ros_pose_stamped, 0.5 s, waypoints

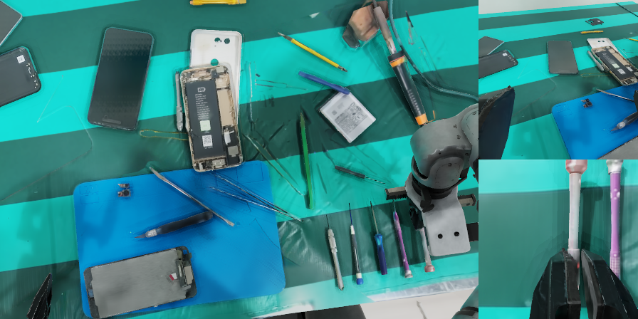R 159 -243 22, -46 -6 -89, -1 100 -7, 8. L 167 273 180, 88 -40 -24, -40 -92 7, 80. Camera 148 17 859, 16 -2 -99, -14 -99 0
right_pose: {position: {x: 0.1593, y: -0.2431, z: 0.0217}, orientation: {x: -0.002, y: -0.971, z: 0.033, w: 0.237}}
right_gripper: {position: 0.0076}
left_pose: {position: {x: 0.1665, y: 0.2726, z: 0.1803}, orientation: {x: 0.775, y: -0.139, z: 0.598, w: 0.151}}
left_gripper: {position: 0.0798}

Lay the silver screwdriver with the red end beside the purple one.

right_pose: {position: {x: 0.1598, y: -0.2440, z: 0.0119}, orientation: {x: -0.002, y: -0.970, z: 0.036, w: 0.241}}
right_gripper: {position: 0.0181}
left_pose: {position: {x: 0.1664, y: 0.2723, z: 0.1804}, orientation: {x: 0.775, y: -0.140, z: 0.598, w: 0.151}}
